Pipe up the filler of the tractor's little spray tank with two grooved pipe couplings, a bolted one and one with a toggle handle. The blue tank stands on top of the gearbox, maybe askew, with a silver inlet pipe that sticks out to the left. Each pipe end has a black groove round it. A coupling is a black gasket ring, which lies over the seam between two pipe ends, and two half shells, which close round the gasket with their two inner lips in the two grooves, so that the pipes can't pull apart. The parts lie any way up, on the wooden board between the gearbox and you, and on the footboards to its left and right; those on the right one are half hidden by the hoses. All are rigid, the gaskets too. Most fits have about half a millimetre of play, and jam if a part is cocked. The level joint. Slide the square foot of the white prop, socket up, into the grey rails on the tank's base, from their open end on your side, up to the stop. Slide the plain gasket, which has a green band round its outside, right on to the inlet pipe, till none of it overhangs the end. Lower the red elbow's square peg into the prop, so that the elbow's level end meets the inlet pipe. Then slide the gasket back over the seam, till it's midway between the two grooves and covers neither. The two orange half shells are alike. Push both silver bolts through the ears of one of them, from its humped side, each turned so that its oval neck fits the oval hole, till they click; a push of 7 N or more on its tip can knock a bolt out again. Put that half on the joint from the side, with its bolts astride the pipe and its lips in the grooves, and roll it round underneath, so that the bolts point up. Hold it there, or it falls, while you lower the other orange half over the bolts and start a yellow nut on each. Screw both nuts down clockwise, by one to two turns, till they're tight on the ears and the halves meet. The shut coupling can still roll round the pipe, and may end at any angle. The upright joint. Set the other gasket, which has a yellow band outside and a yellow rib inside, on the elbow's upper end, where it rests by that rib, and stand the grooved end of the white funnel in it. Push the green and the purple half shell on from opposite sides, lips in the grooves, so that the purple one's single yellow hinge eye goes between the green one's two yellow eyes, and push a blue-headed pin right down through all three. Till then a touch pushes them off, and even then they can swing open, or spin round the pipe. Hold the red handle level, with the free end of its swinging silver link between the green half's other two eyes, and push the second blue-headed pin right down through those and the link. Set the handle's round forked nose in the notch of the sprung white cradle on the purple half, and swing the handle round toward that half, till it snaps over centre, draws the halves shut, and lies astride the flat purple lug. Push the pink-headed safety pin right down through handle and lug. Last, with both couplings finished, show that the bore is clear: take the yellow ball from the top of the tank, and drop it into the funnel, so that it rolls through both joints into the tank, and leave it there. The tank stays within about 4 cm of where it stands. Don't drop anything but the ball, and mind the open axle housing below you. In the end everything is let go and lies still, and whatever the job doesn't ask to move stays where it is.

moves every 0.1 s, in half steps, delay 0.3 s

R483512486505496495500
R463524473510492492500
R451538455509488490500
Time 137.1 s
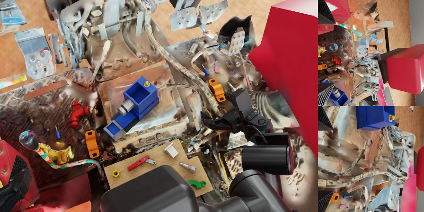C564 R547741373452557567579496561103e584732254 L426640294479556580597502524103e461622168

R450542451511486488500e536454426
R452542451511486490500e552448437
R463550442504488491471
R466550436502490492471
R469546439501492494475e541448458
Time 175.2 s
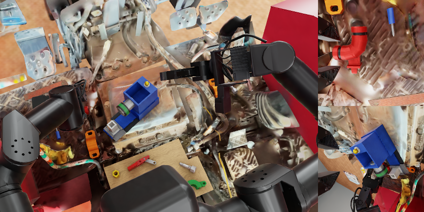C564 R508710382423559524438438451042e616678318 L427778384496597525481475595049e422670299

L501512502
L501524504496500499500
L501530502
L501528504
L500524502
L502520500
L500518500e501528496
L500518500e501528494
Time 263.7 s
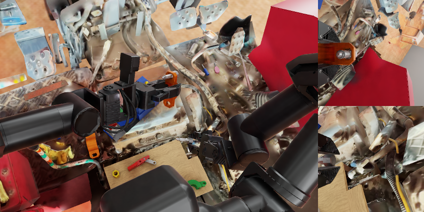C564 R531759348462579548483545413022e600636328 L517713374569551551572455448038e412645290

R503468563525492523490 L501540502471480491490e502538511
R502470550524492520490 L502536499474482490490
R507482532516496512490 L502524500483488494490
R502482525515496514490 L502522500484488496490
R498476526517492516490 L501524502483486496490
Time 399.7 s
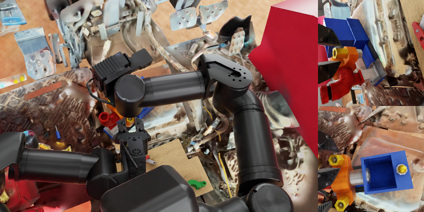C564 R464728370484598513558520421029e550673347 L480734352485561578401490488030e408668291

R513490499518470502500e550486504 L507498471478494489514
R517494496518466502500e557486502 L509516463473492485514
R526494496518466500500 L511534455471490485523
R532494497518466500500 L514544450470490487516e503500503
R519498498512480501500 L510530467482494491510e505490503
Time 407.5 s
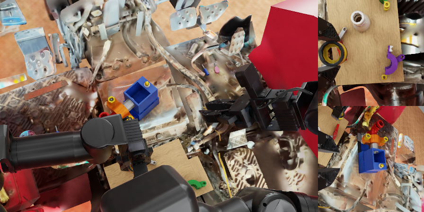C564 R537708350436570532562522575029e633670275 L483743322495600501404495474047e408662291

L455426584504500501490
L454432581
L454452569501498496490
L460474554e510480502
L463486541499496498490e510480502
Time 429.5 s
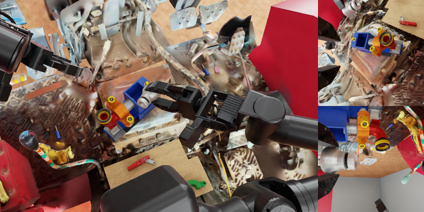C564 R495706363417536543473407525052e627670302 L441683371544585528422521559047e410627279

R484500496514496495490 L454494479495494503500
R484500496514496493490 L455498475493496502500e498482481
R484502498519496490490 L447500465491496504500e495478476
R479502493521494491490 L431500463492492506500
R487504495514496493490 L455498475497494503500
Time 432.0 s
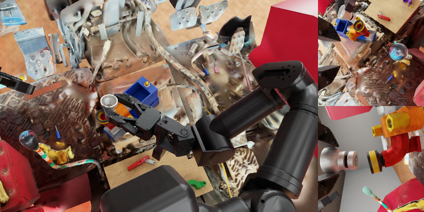C564 R464707356415507552448477417052e587662342 L414682355536591522416522549047e405620268

R484506496515498497490
R490504498509500498490
R492502498509500498490
R490502498511500498490
R488502497511500498490
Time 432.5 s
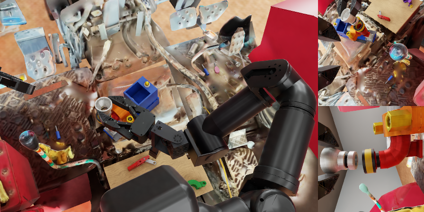C564 R460708355414502551449490414052e581663344 L414682355536591522416522549047e405620268

R486504497511498497490
R490502498509498498490
R496498501
hold
hold
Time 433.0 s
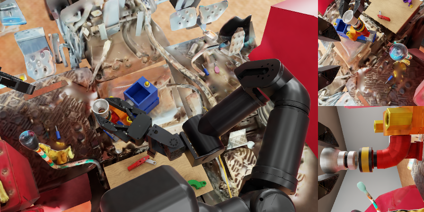C564 R458709354414500550450499414052e578664345 L414682355536591522416522549047e405620268

hold
R500504502
R500506500
R500510500
R500510500502498499490
R500508500
R502506500
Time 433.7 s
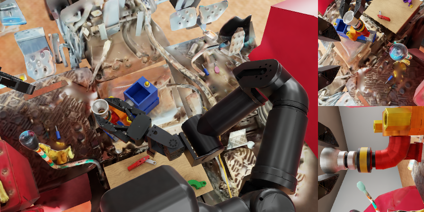C564 R457710354414499550450500414052e578664345 L414682355536591522416522549047e405620268

R500506500
R500508500
R500506500
R500506500
R500506498
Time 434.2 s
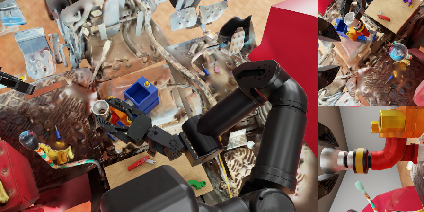C564 R457712354413499550450501413052e577665345 L414682355536591522416522549047e405620268

R500508498
R500508500
R500508500
R500504500
hold
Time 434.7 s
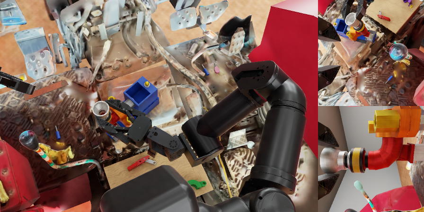C564 R457713354413500550450501413052e577666345 L414682355536591522416522549047e405620268

hold
hold
R500500500500500500522
R500500500500500500522
R500500500500500500519
R500500500500500500508
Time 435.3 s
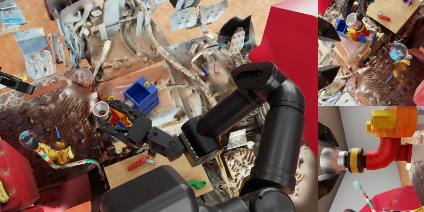C564 R457714354413499550450501413052e577667345 L414682355536591522416522549047e405620268

hold
hold
hold
hold
hold
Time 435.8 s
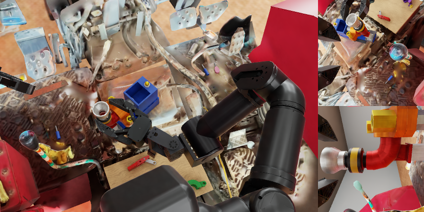C564 R457714354413499550450501413072e578667345 L414682355536591522416522549047e405620268

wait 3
R510502494
R519502488
R533502481
R538502478
R550506473497494495500
R560512465498488489500
R549508477500490492500
R546516480498488489500
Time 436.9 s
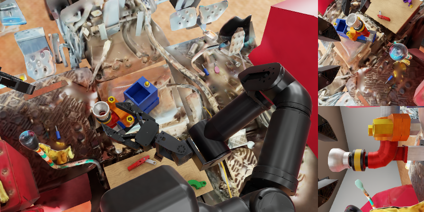C564 R465714349412500548452501412072e584666343 L414682355536591522416522549047e405620268

R551528475499484487500
R561534476499484485500
R538520489500492492500
R535520490500492492480
R544532478499486487480
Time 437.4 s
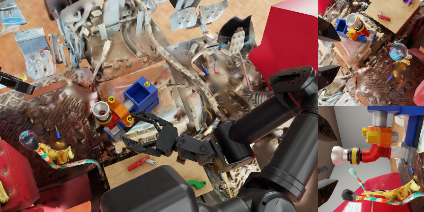C564 R479721341407511534466505406072e598660336 L414682355536591522416522549047e405620268

R557542479497486485484
R533522490500492492494
R535524492500494492480
R546534478499488487481
R557542477500488484486
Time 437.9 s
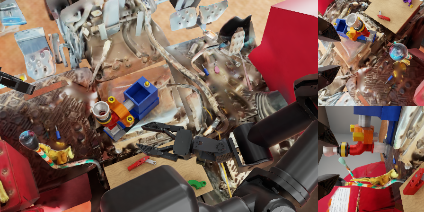C564 R488728337405519525476507403052e607656329 L414682355536591522416522549047e405620268

R535524490500492490495
R536522488498492489493
R549530477499490487494e499472494
R558540473500488484500e498472493
R536524486498494489500
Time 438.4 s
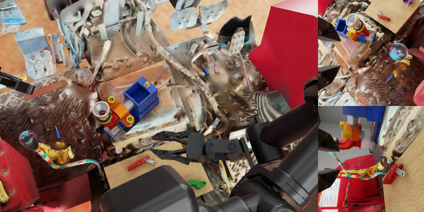C564 R499735332406529516486508401033e608650327 L414682355536591522416522549047e405620268

R537520484498494489500
R549528475497490485500
R560536471498488481500
R537520484500494490500
R537520484498494489500
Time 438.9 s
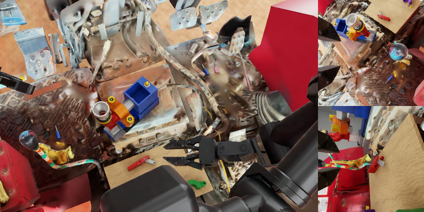C564 R511743326409540508495508400029e607645327 L414682355536591522416522549047e405620268

R551526475497492487500
R562534472498490483500
R539522483498494489500
R539520485498494489500
R551526477499492485500
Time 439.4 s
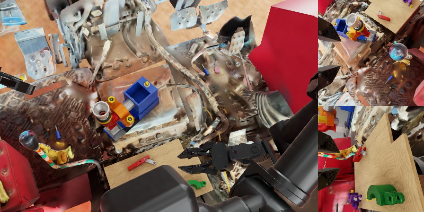C564 R523750320414551500504507400029e604640327 L414682355536591522416522549047e405620268

R562532474498492483500
R539520485498496489500
R538522487498494489500
R545528482497492487500
R549530483497494487500
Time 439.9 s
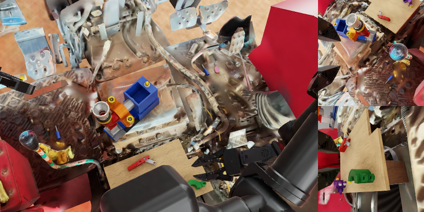C564 R534755315420560495510505401029e602638328 L414682355536591522416522549047e405620268

R539524485498496489500
R528516488499496494500
R521512491499496496500
R520514495497498495500
R518512492497498495500
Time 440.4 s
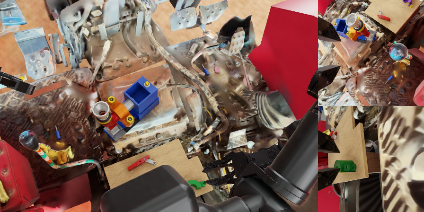C564 R544761312426566490515503401029e601638328 L414682355536591522416522549047e405620268

R514510493
R512510493499498496500
R512510495
R512508495
R512508495499498498500
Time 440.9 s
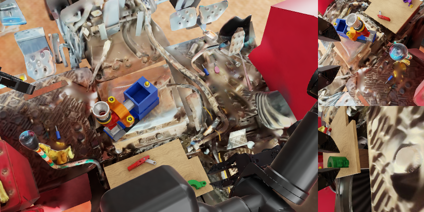C564 R547764311428569489517502402029e601639329 L414682355536591522416522549047e405620268

R507506496
R503502497
hold
hold
hold
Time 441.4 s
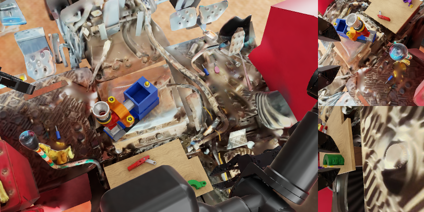C564 R549765310429570487518501402029e602640329 L414682355536591522416522549047e405620268

R490508498
R481514495499500498500
R473514493
R475514492
R483510494
R485508494
R487508495
R487508495
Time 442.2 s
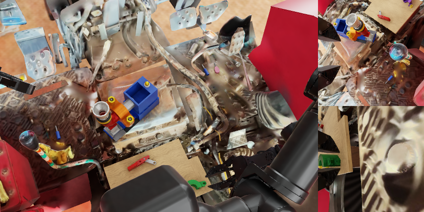C564 R545769310430571487518500402029e602642330 L414682355536591522416522549047e405620268

R487508495
R489506495
R491504496
R491504496
R493502496500500500472
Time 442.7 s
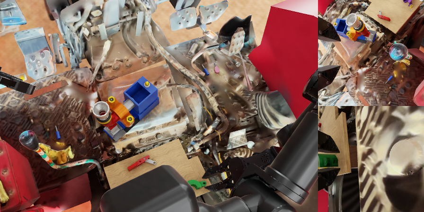C564 R543771309430571487518501402029e603644330 L414682355536591522416522549047e405620268

R495500495500500502472
R497500497500500502481
R498500500500500500485
R498500501500500500485
R498500500500500500485
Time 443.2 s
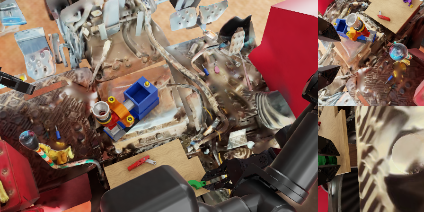C564 R542772309430571487519500402016e602644330 L414682355536591522416522549047e405620268

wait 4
R500480500
R500462500
R497454503493508502490
R497454503487514503490
R497462505481520504490
R491468510476524505490
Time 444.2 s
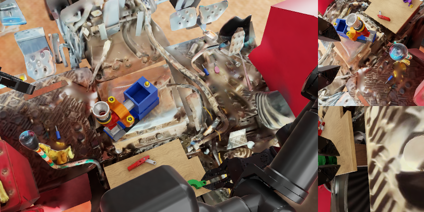C564 R542766309429570487516498401016e600641330 L414682355536591522416522549047e405620268

R487468513474524504490
R484466517472524504490
R479462518472524504490
R477460519472522506490
R472458522472522506490
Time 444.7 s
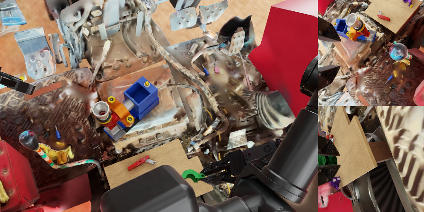C564 R538756312424564489495477403016e595636331 L414682355536591522416522549047e405620268

R469458525472522506490
R465454526470520505490 L523500491500496492500
R462452528470520505490 L546498480498490483500
R460450529474518506490 L563496478496488472500
R458450531474518506490 L568496482495486468500
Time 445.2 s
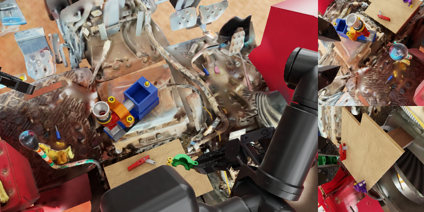C564 R531746320419558490476451416016e586629333 L416682355538590522415524548047e405620268

R470464522485510504490 L542502488497490479500e492500490
R466462521484510506490 L534506496495492478493e497500495
R463456532476516506490 L539508499492486473493
R468462523486508505490 L527508500494490482495
R469462525486508505490 L521512505493490480492
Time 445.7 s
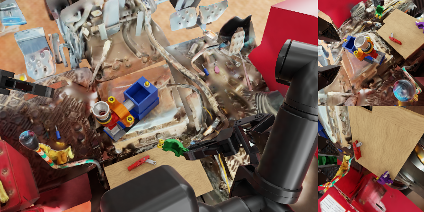C564 R524737327415553491465433435016e578619330 L431682351555580524419545538046e401622265

R463456532474516506490 L536510513491486471493
R471466528486508505490 L520514509491490479495e503508513
R471464528486506505490 L516518512490490481493e508508518
R466456537474514506490 L525518523488486474494
R472466530486508505490 L515518516490490483495
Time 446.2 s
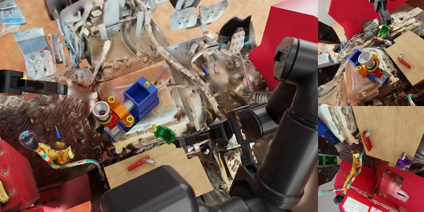C564 R516728333412547491462421452016e576612325 L439683353569568525428564527036e400625268

R473466528485508504490 L514526518488488483500
R467456535472514506490 L528520527486484472500
R459448543472514506490 L527534531483484469500
R459448543472514506490 L527538531480484471500e515536541
R459448542471514507490e497502503 L531538532480482471500e517536539
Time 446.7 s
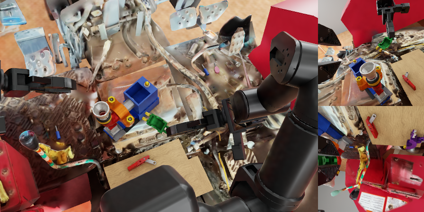C564 R508719340409541492462411477016e573609322 L446685359579554528441580513030e402630274

R461450542471514507490e500506508 L529540532480482473500
R463452541469512509490 L528540529478484472500
R464454539469512507490 L530540528478484472500
R464456539468512507490 L533540524478484472500
R467460533470510505490 L531536518480486473500
